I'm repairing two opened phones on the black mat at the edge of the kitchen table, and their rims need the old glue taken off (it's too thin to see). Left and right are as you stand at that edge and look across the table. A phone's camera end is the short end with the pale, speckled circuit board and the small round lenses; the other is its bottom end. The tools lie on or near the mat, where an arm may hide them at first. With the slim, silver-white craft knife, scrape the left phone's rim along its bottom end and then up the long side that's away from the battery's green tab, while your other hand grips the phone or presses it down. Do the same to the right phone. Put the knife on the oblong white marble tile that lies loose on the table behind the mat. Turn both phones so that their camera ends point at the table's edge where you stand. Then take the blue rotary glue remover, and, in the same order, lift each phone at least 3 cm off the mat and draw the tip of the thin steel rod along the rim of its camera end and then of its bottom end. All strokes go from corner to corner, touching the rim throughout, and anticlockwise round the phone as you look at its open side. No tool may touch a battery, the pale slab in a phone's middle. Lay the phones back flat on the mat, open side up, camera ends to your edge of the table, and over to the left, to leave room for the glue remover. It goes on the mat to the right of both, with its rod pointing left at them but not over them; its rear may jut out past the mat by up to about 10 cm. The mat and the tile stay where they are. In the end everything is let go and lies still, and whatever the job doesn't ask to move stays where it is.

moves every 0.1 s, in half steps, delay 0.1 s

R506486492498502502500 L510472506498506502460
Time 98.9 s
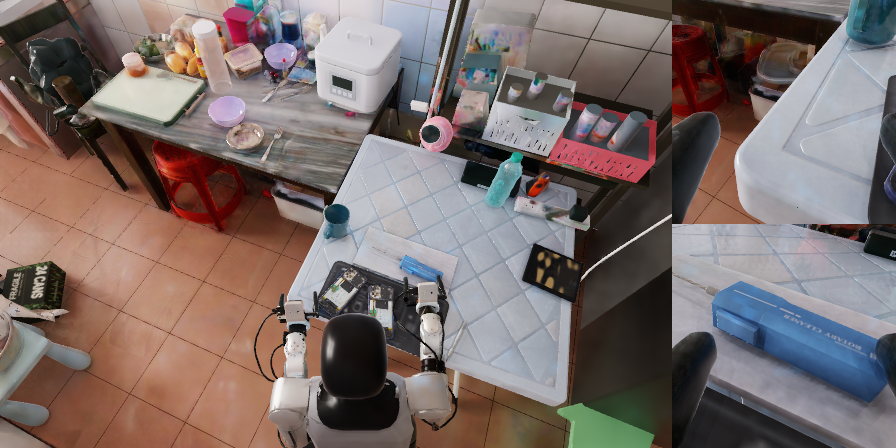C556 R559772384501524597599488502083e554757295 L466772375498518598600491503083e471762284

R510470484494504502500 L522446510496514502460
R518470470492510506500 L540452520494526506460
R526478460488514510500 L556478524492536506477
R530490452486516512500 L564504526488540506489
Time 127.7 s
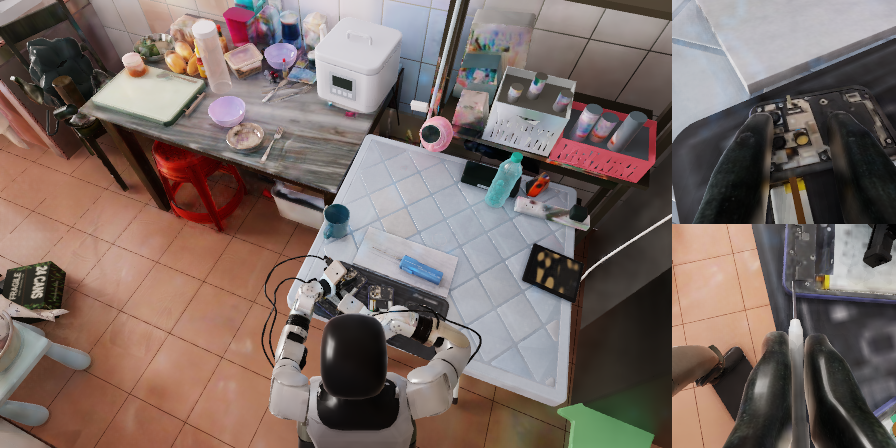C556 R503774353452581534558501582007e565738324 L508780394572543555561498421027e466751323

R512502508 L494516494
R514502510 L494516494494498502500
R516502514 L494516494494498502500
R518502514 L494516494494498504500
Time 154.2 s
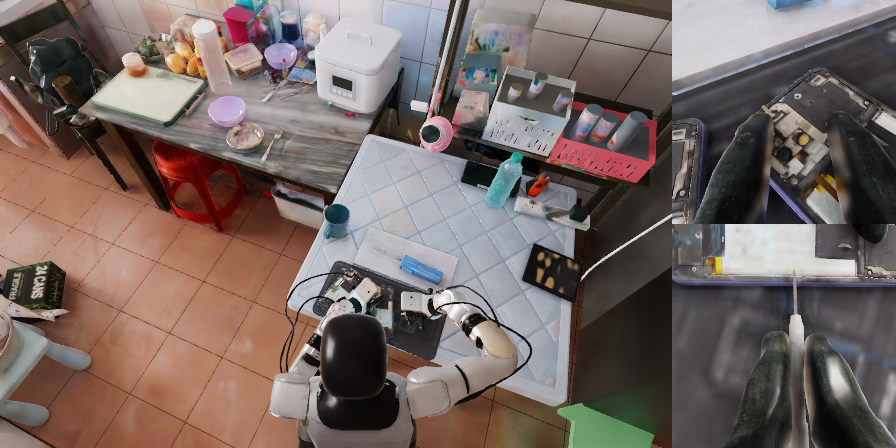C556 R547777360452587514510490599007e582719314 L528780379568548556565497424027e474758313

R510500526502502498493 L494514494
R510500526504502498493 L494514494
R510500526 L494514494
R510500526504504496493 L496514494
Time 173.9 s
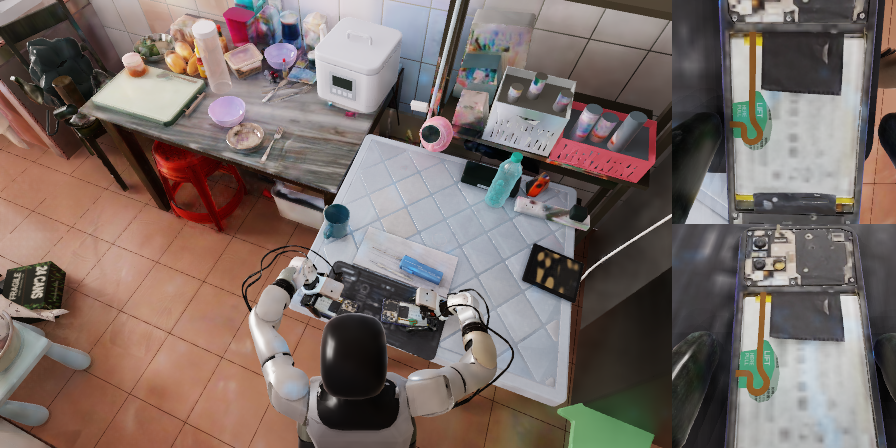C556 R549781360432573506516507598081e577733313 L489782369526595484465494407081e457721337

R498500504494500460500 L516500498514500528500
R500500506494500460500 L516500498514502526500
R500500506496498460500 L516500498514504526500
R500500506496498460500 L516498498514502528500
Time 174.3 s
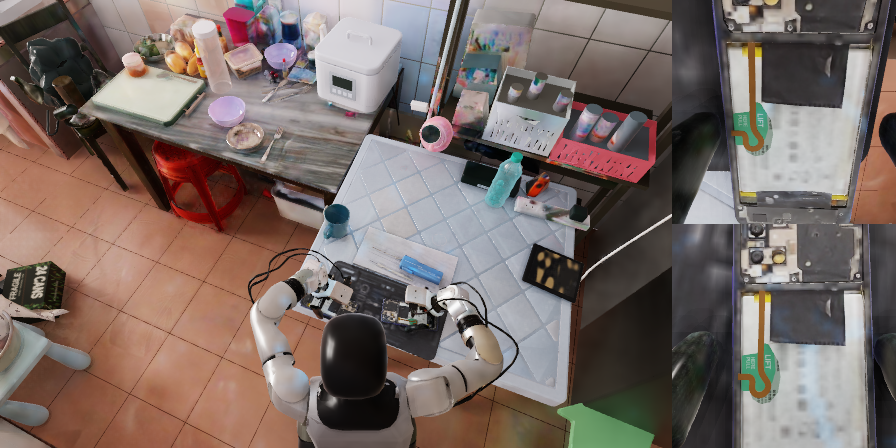C556 R548781360451587501517508598081e578729315 L490782368508599492466495406082e459717338

R500500506496500460500 L518500498514502528500
R502500506496500460500 L516500498514502528500
R502500506496500460500 L514500500514502526500
R502500506498500460500 L516500500514504526500
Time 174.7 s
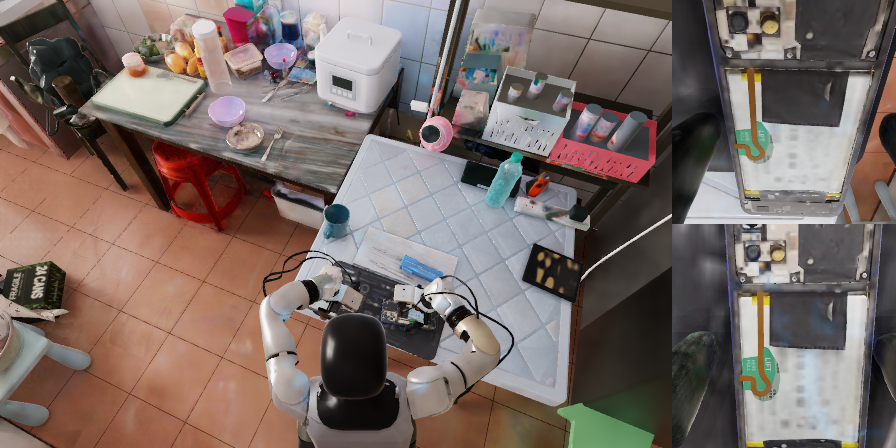C556 R548781360474596497518509598081e576726320 L492782367490599499466495406082e466715339

R502500506498500460500 L518500498514504526500
R504502506500498474500 L514502498508504516500
R504504506500500486500 L510502500504504506500
R502502506 L508502502
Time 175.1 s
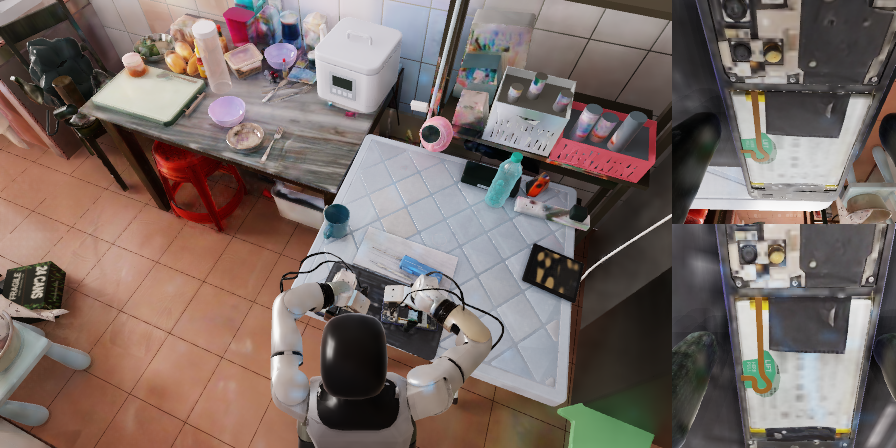C556 R547781360490599494519508598081e573725325 L493782367478597504466497406082e472715340

R502502506 L508502502
R500502506 L508502502
R500502506 L508502502
R500502506 L508502500
R500502506 L508502500
R500502506 L508502500
R500502506 L508502502
R502502506 L508502502
R500502506 L508502502
R500502506 L508502500
R502502506 L508502500
R500502506 L508502500
R500502506504500500478 L508502502500502498478
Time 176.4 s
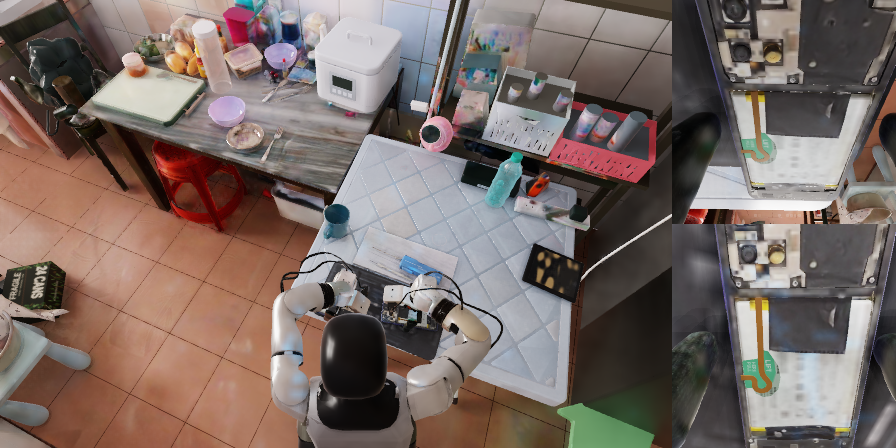C556 R547781360491599494519508598081e573725325 L493782367478597504466496406082e472715340

R502502506504500500478 L508502502500502498478
R500502502500500502487 L506502500500502498487
R500502502500500502486 L506502500500504498487
R502502502502500500486 L506502500500502498487
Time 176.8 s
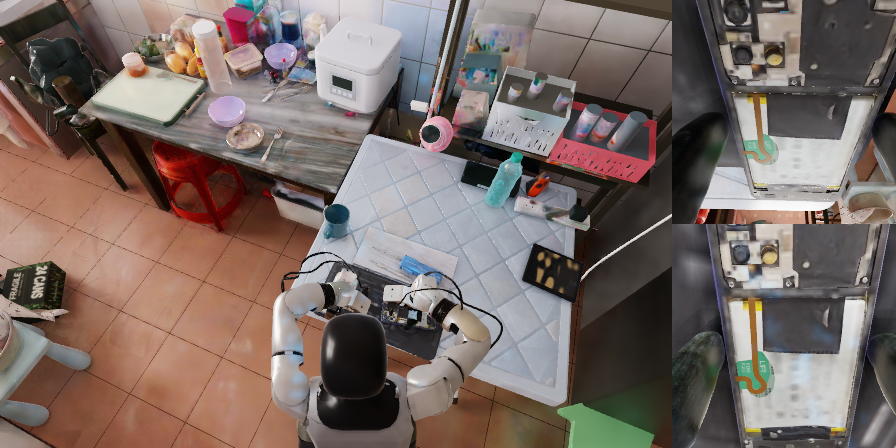C556 R547781361491599495519506598074e573725325 L494782367478597505466497406074e472715340

L504502498
L504502498
R500486502500496502490 L504486498500508498490
R500470502500492502490 L504470500500514498490
R498472502502478502490 L504472498500528498490
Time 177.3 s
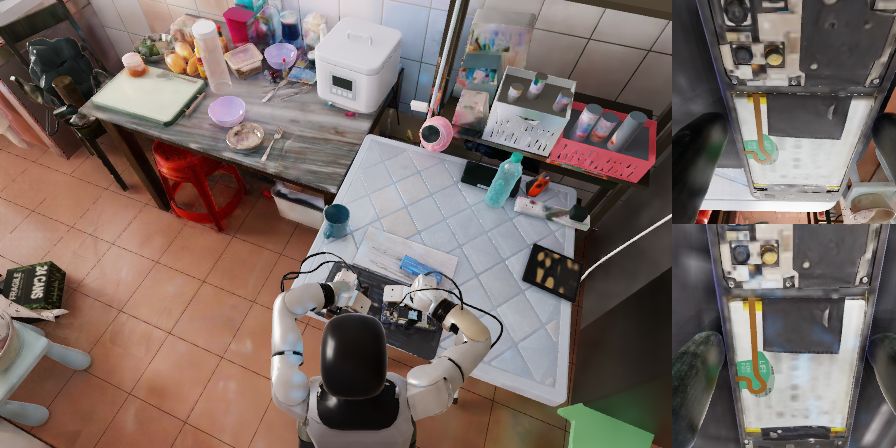C556 R548781359492599492518509598074e573725325 L496781366480598504459496409074e471714340

R492476514508468502490 L494476508504532500490
R488482518510460504490 L492486512504540500490
R490484520510458502490 L496488514506542500490
R490484522510460502490 L496488516506542500490
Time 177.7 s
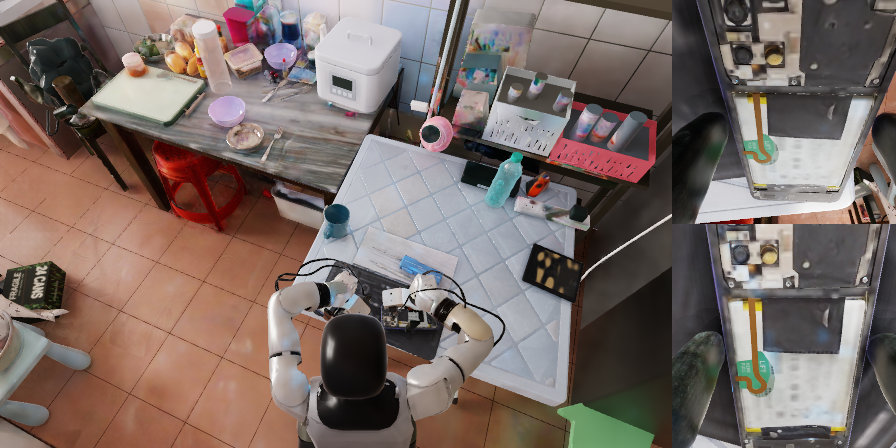C556 R546779358492599490497510599074e573723325 L495780364482598505440493420074e469712340

R488484522510460502490 L496486518508542500490
R484486520510460504490 L496486518508544498490
R480486520510458504490 L496486520506544498490
R478486522510458504490 L496486520506542498490
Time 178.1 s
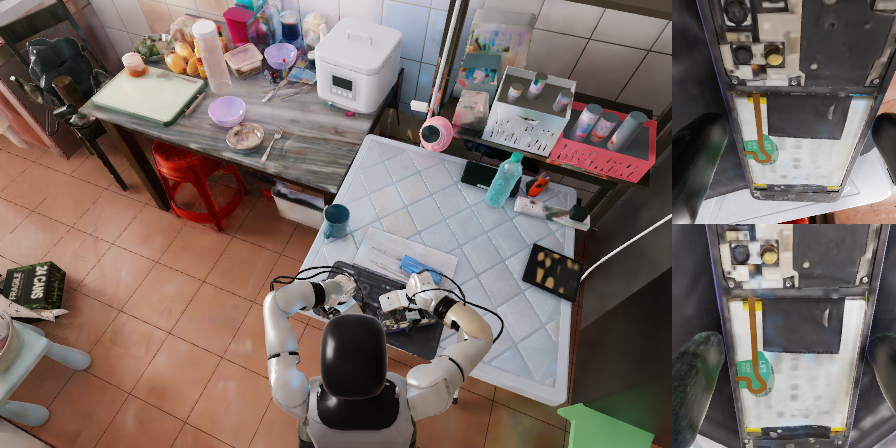C556 R544779358493599489474509596074e572722326 L495780364486598510421495439074e466710340

R476486524510458502490 L496486524506542498490
R476486522510460502490 L494486528508540498490
R474484522510460504490 L496486528508542498490
R472484522510460504490 L496486528508540498490
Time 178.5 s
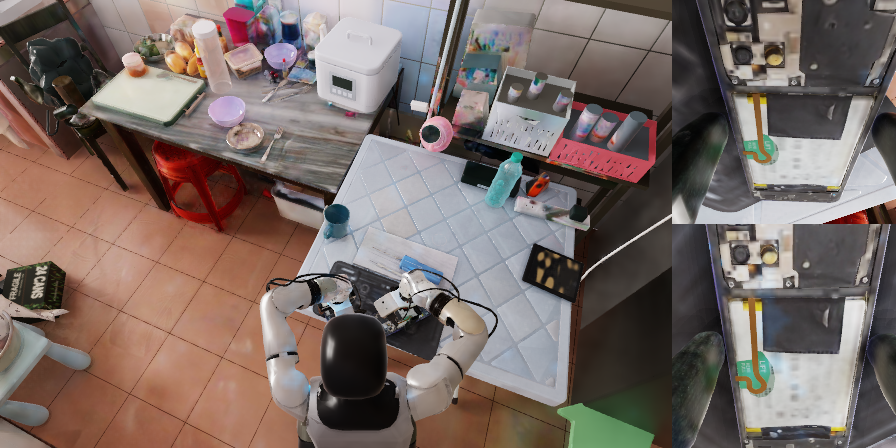C556 R540779359494599488451507587074e570723329 L495780365491599512407496463074e465710339

R470484524508460504490 L496486530506540498490e494502498
R468486524508460504490 L496486532506540498490e496504500
R468486524508460504490 L498486534506540498490
R468484524510460504490e470482524 L500486534506542498490
